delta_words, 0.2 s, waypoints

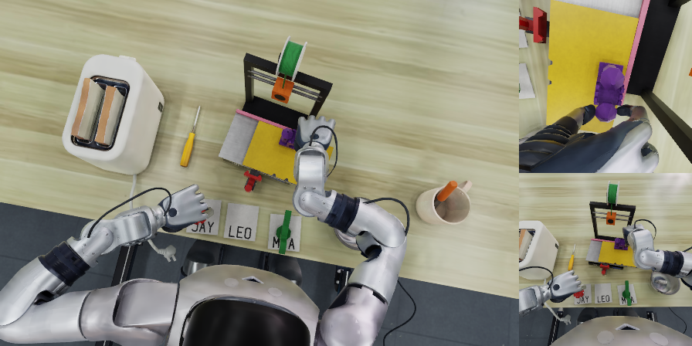R 112 696 194, -6 100 2, 17 -1 99, 23, tips -4 77 133, -2 114 132, -11 81 86, -26 81 86, -39 85 77. L -127 720 39, -3 100 1, 95 3 32, 45, tips 0 69 136, -1 128 135, 12 82 88, 27 82 88, 40 86 80. Camera 819, 2 98 17, 100 -2 0

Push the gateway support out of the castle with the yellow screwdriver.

R close 23i500500500 L left 4 up 6 away 20 tipaway 6 cw 2 tipleft 4 open 4t500500500i500500500
